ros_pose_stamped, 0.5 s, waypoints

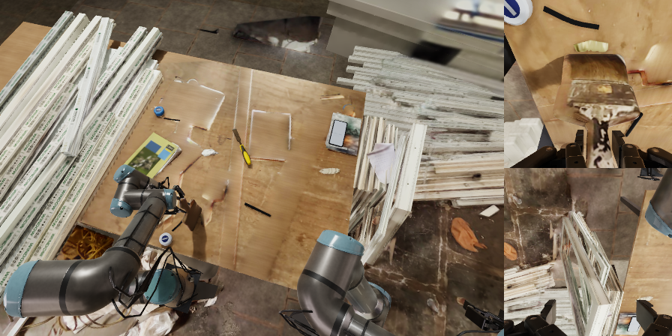R 197 -595 522, 48 1 -88, -1 100 0, 88. L 318 414 209, -2 -65 -76, 100 -5 1, 35. Camera 60 33 1358, 41 11 -90, 27 -96 0
right_pose: {position: {x: 0.1972, y: -0.5946, z: 0.5216}, orientation: {x: -0.006, y: 0.968, z: 0.003, w: 0.249}}
right_gripper: {position: 0.0876}
left_pose: {position: {x: 0.3181, y: 0.4144, z: 0.2087}, orientation: {x: 0.680, y: 0.647, z: -0.247, w: 0.241}}
left_gripper: {position: 0.0345}

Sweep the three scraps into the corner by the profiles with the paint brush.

right_pose: {position: {x: 0.1966, y: -0.5945, z: 0.5211}, orientation: {x: -0.006, y: 0.970, z: 0.004, w: 0.245}}
left_pose: {position: {x: 0.3205, y: 0.4574, z: 0.2087}, orientation: {x: 0.662, y: 0.665, z: -0.241, w: 0.248}}
left_gripper: {position: 0.0000}
